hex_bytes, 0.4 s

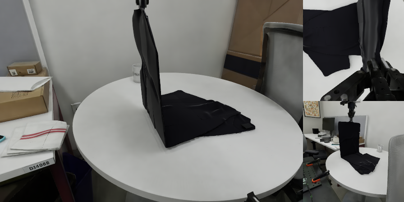R -24 -22 514, 5 100 0, -98 5 -20, 9. Camera 376, 0 46 89, 100 0 0

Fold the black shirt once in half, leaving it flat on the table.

7FF3848B27A17FA7F5FF5
